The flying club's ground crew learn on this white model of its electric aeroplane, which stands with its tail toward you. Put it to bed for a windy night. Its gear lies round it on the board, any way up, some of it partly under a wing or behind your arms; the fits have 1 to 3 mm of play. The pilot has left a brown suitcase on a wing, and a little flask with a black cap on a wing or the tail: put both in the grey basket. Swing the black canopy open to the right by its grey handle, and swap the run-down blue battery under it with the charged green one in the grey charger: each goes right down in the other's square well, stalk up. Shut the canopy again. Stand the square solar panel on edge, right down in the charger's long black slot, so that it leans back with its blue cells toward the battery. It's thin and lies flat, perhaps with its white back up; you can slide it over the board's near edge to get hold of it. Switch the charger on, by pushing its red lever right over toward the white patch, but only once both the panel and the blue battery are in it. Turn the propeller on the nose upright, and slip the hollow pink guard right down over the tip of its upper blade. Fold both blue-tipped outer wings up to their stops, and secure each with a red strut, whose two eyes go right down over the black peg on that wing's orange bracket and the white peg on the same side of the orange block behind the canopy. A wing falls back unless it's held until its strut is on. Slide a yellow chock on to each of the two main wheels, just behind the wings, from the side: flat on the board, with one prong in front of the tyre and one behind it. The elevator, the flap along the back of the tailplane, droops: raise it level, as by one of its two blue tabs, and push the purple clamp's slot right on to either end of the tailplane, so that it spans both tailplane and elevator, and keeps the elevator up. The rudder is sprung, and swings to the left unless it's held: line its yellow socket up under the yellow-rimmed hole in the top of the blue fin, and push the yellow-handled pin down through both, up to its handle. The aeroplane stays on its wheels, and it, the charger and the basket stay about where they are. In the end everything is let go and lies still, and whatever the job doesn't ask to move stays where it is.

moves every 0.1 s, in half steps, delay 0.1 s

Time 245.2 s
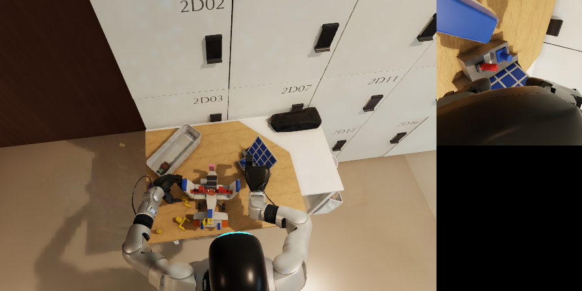C562 R527748360487569571473429565045e557719301 L462764337560577477517516597037e438717282

L504520493
L504520493
L504520493
L502514494
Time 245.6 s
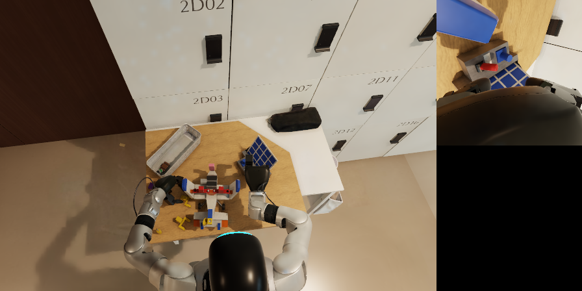C562 R527748360487569571473429565045e557719301 L463766337560577477517516597037e439718282

L499508494
L498504496
L498504496
L498504496500500500461
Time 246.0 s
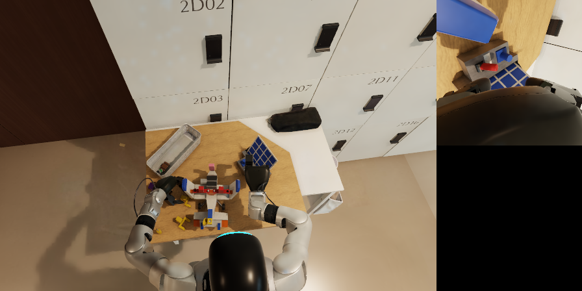C562 R527748360487569571473429565045e557719301 L463767337560577477517516597037e439719282

L501504496500500500461
L499504497500500500473
L499502497500500500488
L499502497498500499488
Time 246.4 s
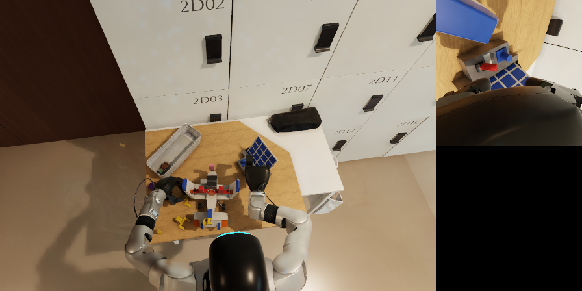C562 R527748360487569571473429565045e557719301 L463767337560577477517516597016e439719282

L499502497498500499488
hold
hold
hold
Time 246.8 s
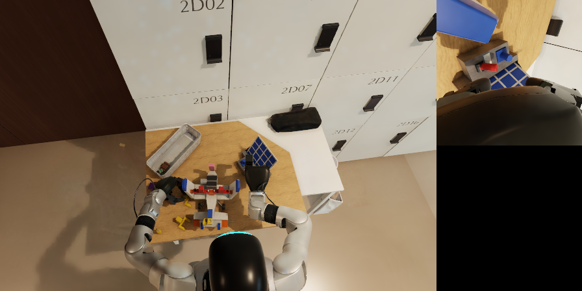C562 R527748360487569571473429565045e557719301 L463768336560577477517516597016e439719281

hold
L500484500
L500466500
L505458492503488499490
L513458487506478499490
L520468480508468498490
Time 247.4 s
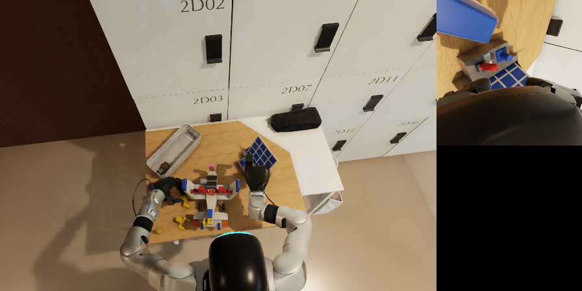C562 R527748360487569571473429565045e557719301 L462764334560577478513518598016e436717279

L524478478509462497490
L520492480509466497490
L516498486508472498490
L510500495507478500490
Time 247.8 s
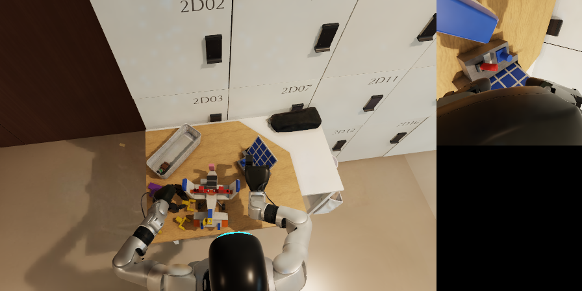C562 R527748360487569571473429565045e557719301 L465763329564577493492516598015e433716272

L508498498507486500490
L508500503506494499490
L504504505
L504508505
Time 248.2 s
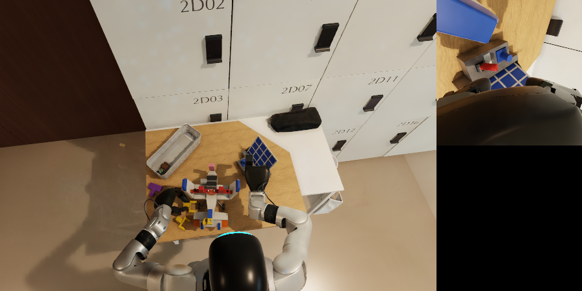C562 R527748360487569571473429565045e557719301 L466765328565576499484515598015e433718270

L501512506
L501508506
L501502506
L501496506
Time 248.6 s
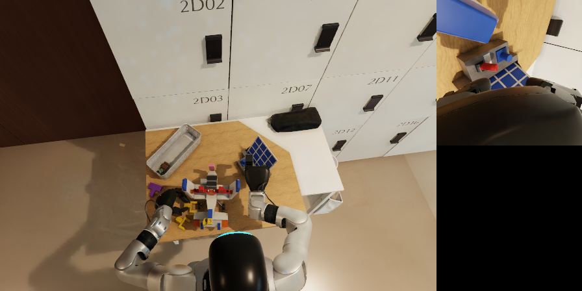C562 R527748360487569571473429565045e557719301 L466767328565576499484515598015e434719271

L502496504
L502496504
L502494504
L502496504
L503496502
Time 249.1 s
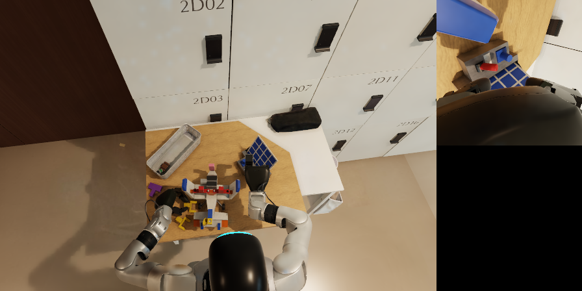C562 R527748360487569571473429565045e557719301 L466767328565576500484514598015e434719271

L501496503
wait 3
L506500502497496501490
L512502500494494501490
L510502499494494501490
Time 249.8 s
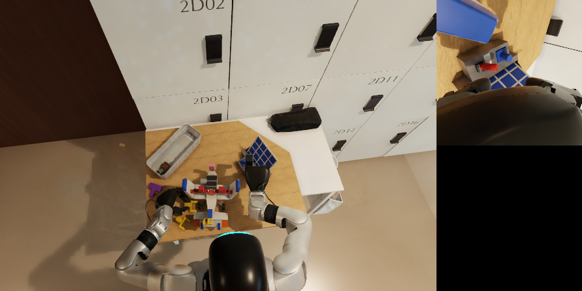C562 R527748360487569571473429565045e557719301 L467766328564577500484513598015e434719271

L511502498
L514502500
L516502501
L516502498
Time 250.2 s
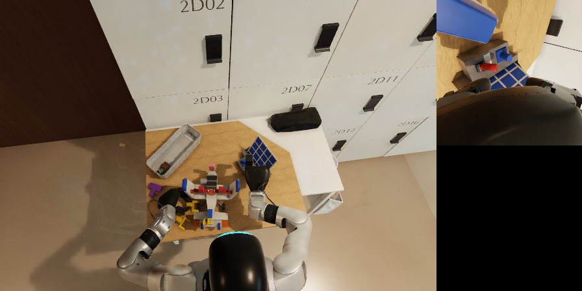C562 R527748360487569571473429565045e557719301 L469767329564577500482515597015e435720272

L517502496
L517502496
L518502498
L517504499
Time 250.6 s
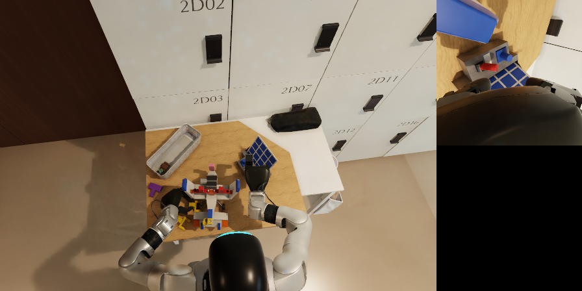C562 R527748360487569571473429565045e557719301 L471767329564577500482515597015e436721273

L517504499
L511504498
L507502497
L504502498
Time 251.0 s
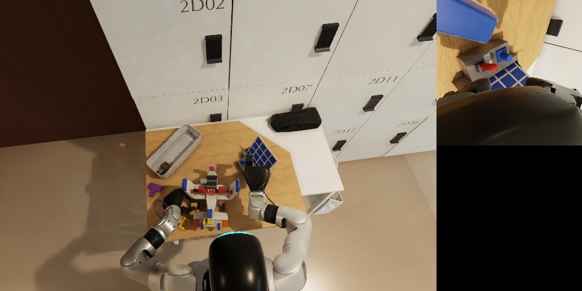C562 R527748360487569571473429565045e557719301 L473767329564577500481515597015e436722273

L504502498
L504502498
L504502498
hold
hold
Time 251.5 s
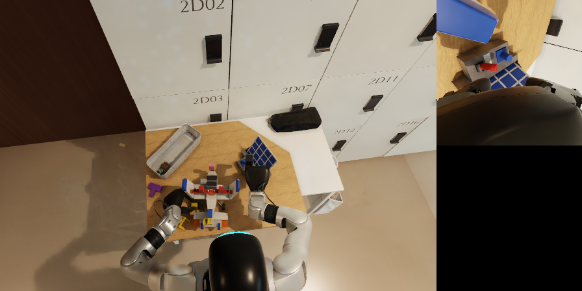C562 R527748360487569571473429565045e557719301 L473767328564577500481515597015e436722273

hold
L503500499498500499518
L503500499498500499518
L502500501500500500514
L497500501500500500509
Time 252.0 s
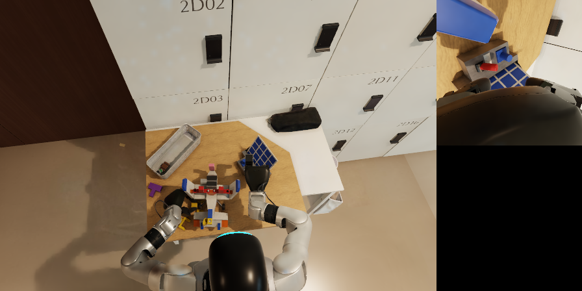C562 R527748360487569571473429565045e557719301 L473767328564576500482516597019e437722273

L497500501500500500507
L497500501500500500506
L496500502502498501505
L494500501502498501505
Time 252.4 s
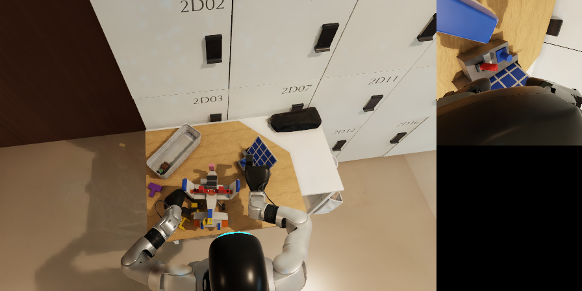C562 R527748360487569571473429565045e557719301 L474767328565576499482516597023e436722273

L479486499
L463472495
L459456486503506507517
L470446476505512510517
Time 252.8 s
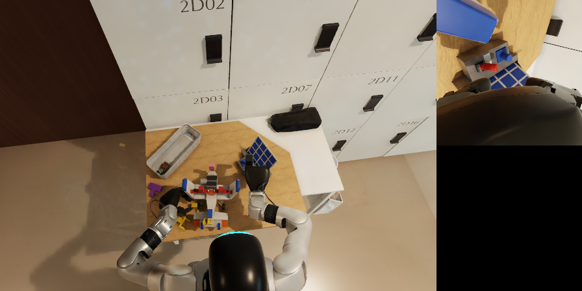C562 R527748360487569571473429565045e557719301 L468764328563578501481514597024e434719272

L482452465507520519514
L490464460508524524510
L496482459510528528507
L495494461511530531506
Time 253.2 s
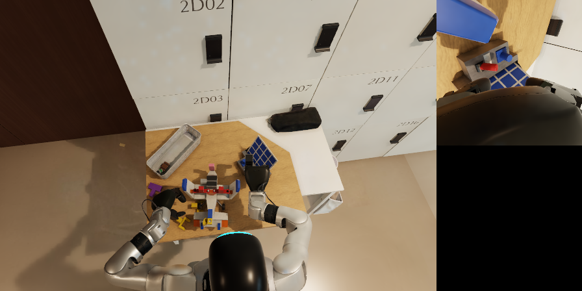C562 R527748360487569571473429565045e557719301 L464756323553585498491508599034e429711268

L493500462510530533505
L493502467511530534505
L492504471511528534505
L493504478513528532505
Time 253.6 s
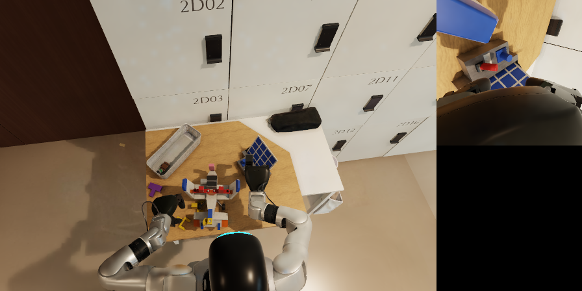C562 R527748360487569571473429565045e557719301 L463756317535594496508501600035e428706265

L490502486511528534500
L490502493511528534500
L490502501511528534500
L489504502510528535500
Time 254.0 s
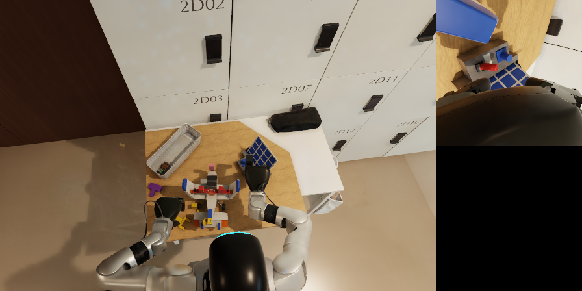C562 R527748360487569571473429565045e557719301 L462756315516599499525497597036e427704265

L487504506510528535500
L486506507510528535500
L487512508509522527500
L490516508506518520500
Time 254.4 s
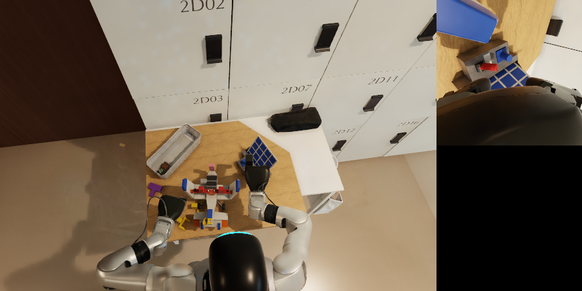C562 R527748360487569571473429565045e557719301 L460756317497600505541496591036e428703267

L491516506504514517500
L490514508505512515500
L493512507504510512500
L496508502502506508500
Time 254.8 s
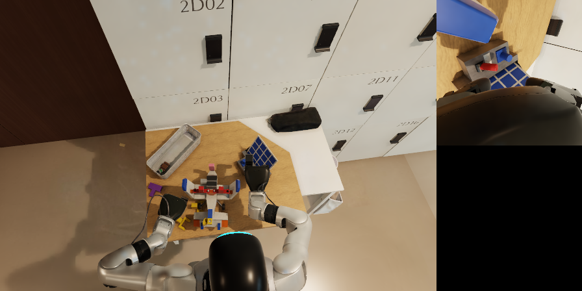C562 R527748360487569571473429565045e557719301 L459758318488599509549498587036e428704268

L499504502
hold
hold
hold
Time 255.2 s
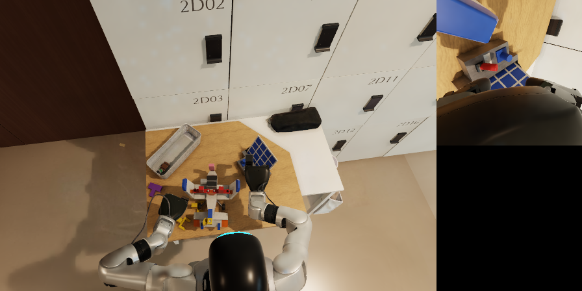C562 R527748360487569571473429565045e557719301 L458759318486599510551499586036e428704268

hold
L507510485
L513516473
L515514474
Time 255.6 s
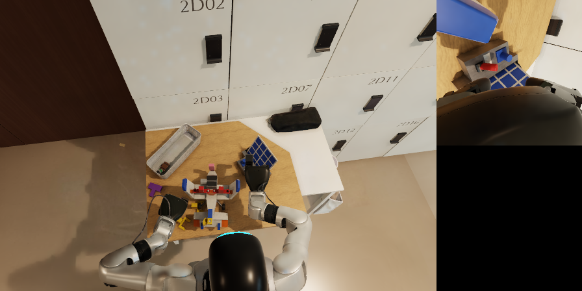C562 R527748360487569571473429565045e557719301 L459760317485598510551499586036e428705268

L510518485
L503522495
L501526496
L497522498
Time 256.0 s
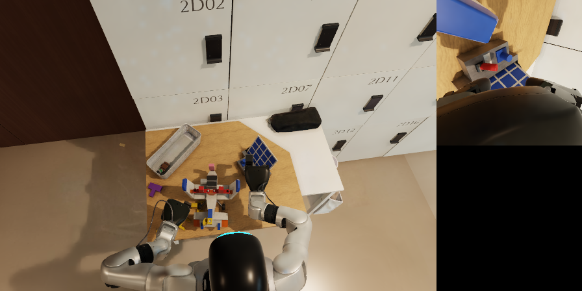C562 R527748360487569571473429565045e557719301 L460763315486598510551498586036e429708268

L499520497
L499520497
L501520496
L501520496
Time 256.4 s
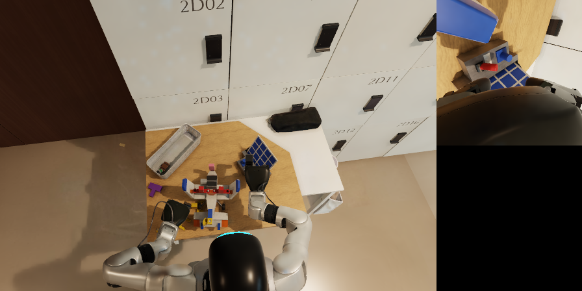C562 R527748360487569571473429565045e557719301 L460766315485598510550498586036e429710268

L501516496
L501510496
L501506496
L501504496
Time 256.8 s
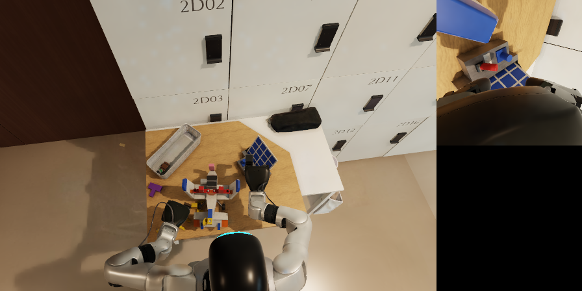C562 R527748360487569571473429565045e557719301 L460768315485598510550498586036e430711268

L501504496
L502502497498500499462
L499502497498500499462
L499500497498500499474
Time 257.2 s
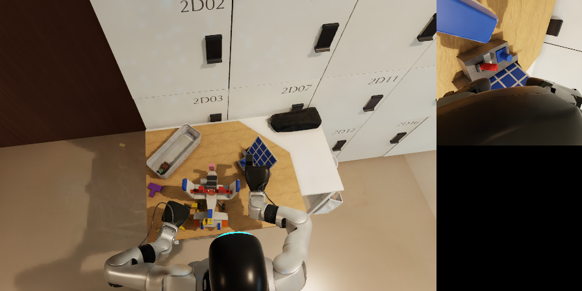C562 R527748360487569571473429565045e557719301 L460768315486598510551499586021e430711268

L499500497498498499489
L498500499498498499489
L500500500500498500489
hold
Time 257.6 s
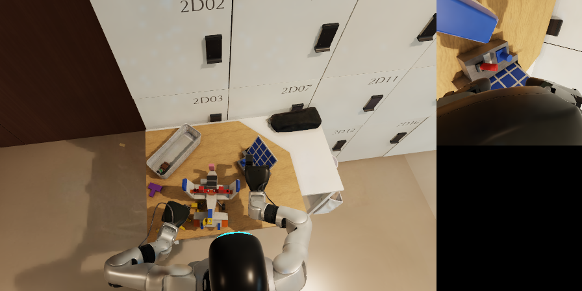C562 R527748360487569571473429565045e557719301 L460768315486599510551499586015e429711268

hold
hold
hold
R517492489489500510500 L500480500
R533484479478498519500 L500458500
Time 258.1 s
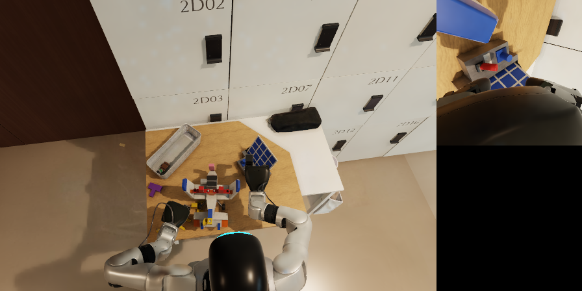C562 R527747360487570570473429565045e559719301 L460768315486599509550499587015e429710268

R544480469470496528500 L503440502
R534480462465492532500 L508432505502502497490
R528482464468492531500 L509424504
R525488466469492530500 L509416504501504498490
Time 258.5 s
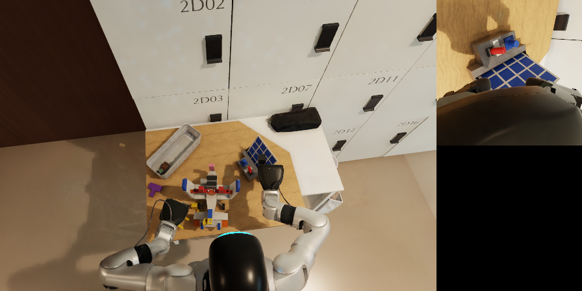C562 R537743356477578559482437576045e570712297 L459759314485598509550500586015e428704267

R519490471474494526500 L512418503501506498490
R519490474475494524500 L517420504501508498490
R519490474476496522500 L519418503499510497490
R524490475476496522500 L522414503501510496490
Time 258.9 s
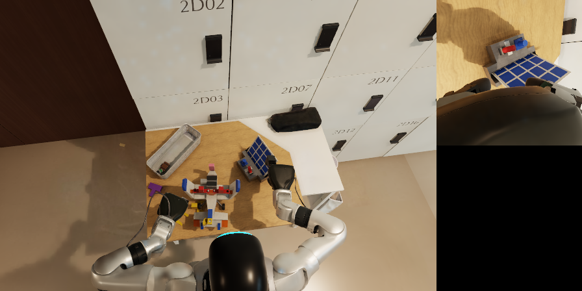C562 R542740352465582546488447584045e577705292 L460745315485598509553500585015e427695265

R515494481482496517500 L518440502499508497490
R518492480481496519500 L532448502499518497490
R522490476477496521500 L546448506501528498490
R530488476477498521500 L548446507503530499490
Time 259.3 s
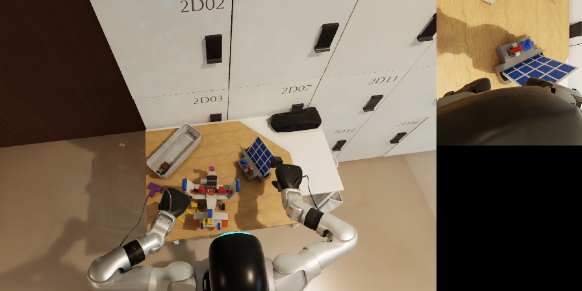C562 R546738348456582536491456590045e582699287 L465734315487599510560500580015e427690264

R529486474474496526500 L556460505501534498490
R537484469469494530500 L565470506500538500490
R550478468465496532500 L573480509500544500490
R547476468465494535500 L572488511502544501490e513542561
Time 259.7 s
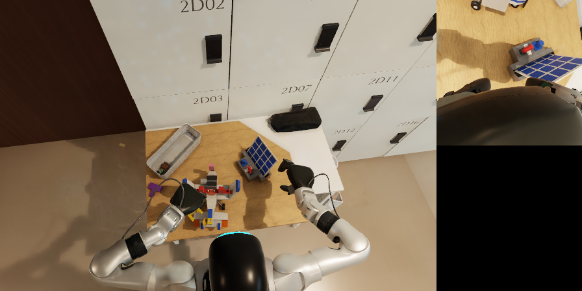C562 R553736343444580521494471596045e585693280 L476727315490599512577500564015e428691269

R544476469465496535500 L568494513503544502490e517544561
R547474468467496533500 L570492514504544501490
R546476470470498531500 L568490516506544502490
R546476473471498529500 L570494514504546501490
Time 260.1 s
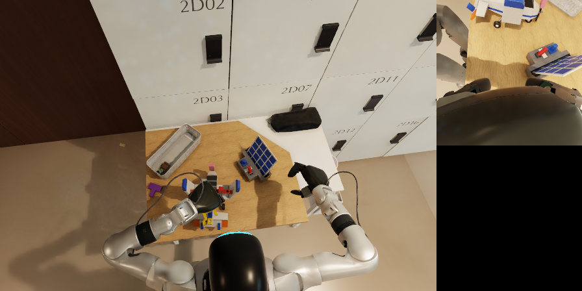C562 R561732338430571502494491599045e586688275 L489727316494599515592499540015e432698280

R530484484482500520500 L571498512502546501490
R519492493492502509500 L571498512502544501490
R508498498 L573498512502544501490
R510500499 L573498512502546501490
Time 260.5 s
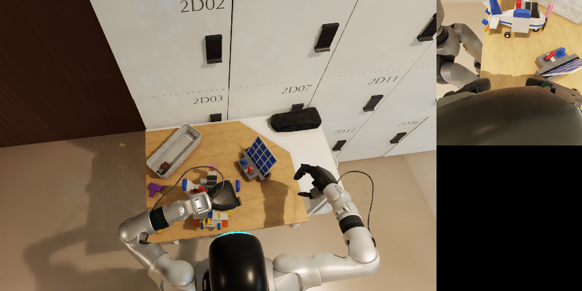C562 R564729335423564494492499600045e586687273 L503727317498599517599500512015e440701291

R510500499 L573508512502546501490
R509500501 L572516514500546500490
R504498501 L562536511501540498490
L553550510501534498490
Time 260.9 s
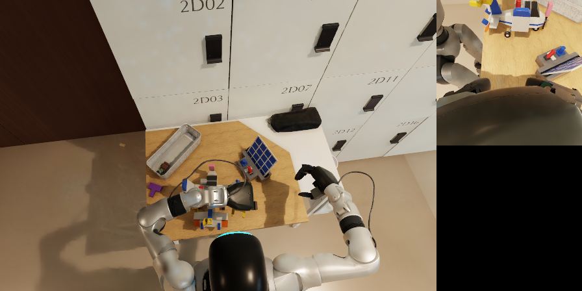C562 R565730335423564495493500600045e586687273 L516730318503599516599500483015e451702300

L543554511503528499490
L531562508503518499490
L518568509501510498490
L515572507501506498490
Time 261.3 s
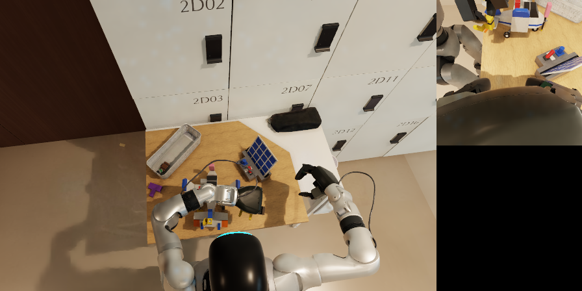C562 R565729335423563495494500600045e586687273 L522741319505599516595501469015e459706303

L512548508
L508550505501504498490
L508554505
L509558504499504497490
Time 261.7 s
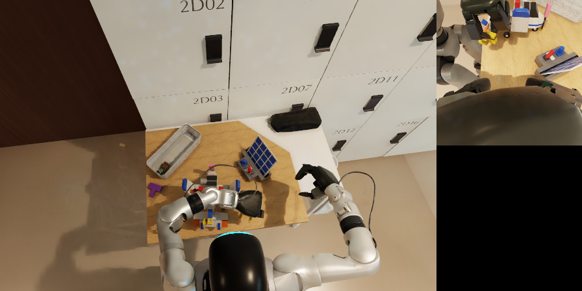C562 R565729335423564495494500600045e586687273 L524753319505599516594501466015e462711302

L508542505
L506532506e515520495
L505526503
L506520506
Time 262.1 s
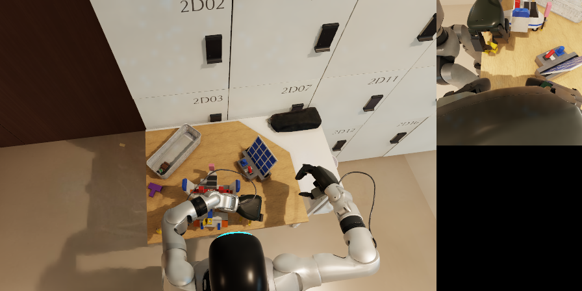C562 R565729335423564495494500600045e586687273 L524762319505599515594501465015e465715301

L507512507
L507510504
L508506503
L508504503
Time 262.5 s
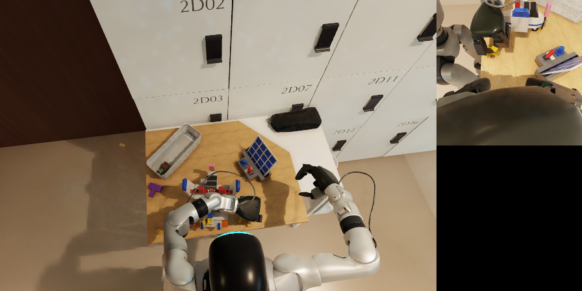C562 R565729335423564495494500600045e586687273 L524766319505599516594501465015e466717300

L508506503
L508508503
L508506503
L506500502
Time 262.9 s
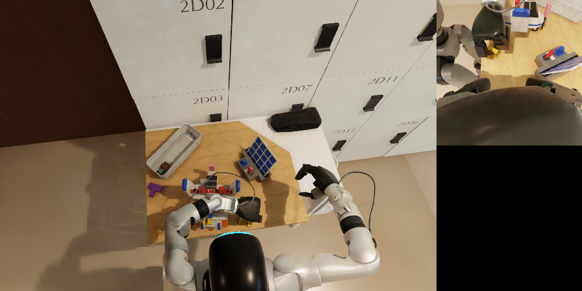C562 R565729335423564495494500600045e586687273 L524768319506599516594500465015e467718300

hold
hold
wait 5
L504500501500500500521
L504500501500500500521
